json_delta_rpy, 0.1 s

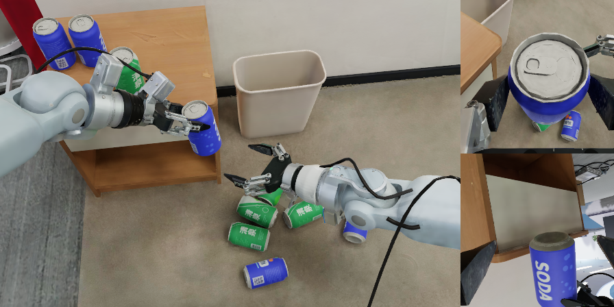R 520 -92 412, 62 70 -35, -72 69 12, 94. L 584 -19 496, 20 -76 -62, -86 -44 27, 66. Camera 86 1 1193, 50 -9 -86, -17 -98 0

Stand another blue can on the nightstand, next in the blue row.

{"right": {"position": {"x": -2.8, "y": -10.7, "z": -9.5}, "rotation": {"roll": -0.6, "pitch": 2.4, "yaw": -1.6}, "grip": 0.92}, "left": {"position": {"x": 6.4, "y": 4.4, "z": 7.4}, "rotation": {"roll": 0.8, "pitch": 0.2, "yaw": 2.4}, "grip": 0.25}}
